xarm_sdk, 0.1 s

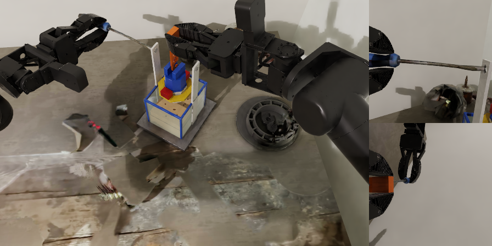R 621 152 324, 44 87 -21, 89 -45 0, 26. L 704 360 250, 88 -44 -18, -20 0 -98, 23. Camera 150 59 777, 50 8 -86, 15 -99 0
right.set_servo_cartesian([620.7, 152.0, 324.0, 179.3, -78.0, 63.8])
right.set_gripper_position(209)
left.set_servo_cartesian([704.2, 360.1, 249.5, -100.4, -5.3, -115.5])
left.set_gripper_position(185)

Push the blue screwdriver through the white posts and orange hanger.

right.set_servo_cartesian([620.2, 152.1, 324.6, 179.4, -78.0, 63.7])
right.set_gripper_position(0)
left.set_servo_cartesian([702.9, 358.7, 249.7, -100.4, -5.2, -115.2])
left.set_gripper_position(0)
